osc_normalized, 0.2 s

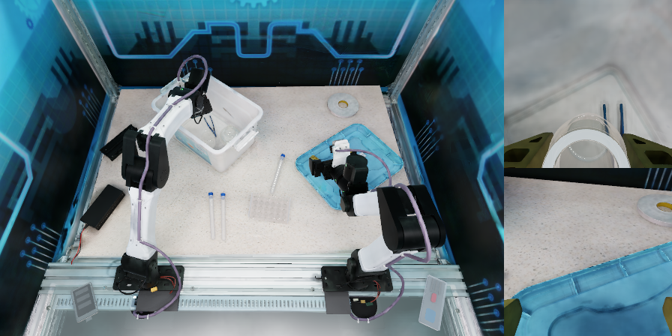R 382 -253 86, 90 20 -38, 23 -97 3, 93. L 563 206 111, 58 17 -80, 36 -93 7, 43. Camera -169 0 953, 50 0 -87, 0 -100 0

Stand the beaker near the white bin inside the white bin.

[0.000, 0.000, 0.000, 0.000, 0.000, 0.000, -1.00, 0.002, 0.006, -0.073, 0.014, 0.009, -0.001, 0.43]
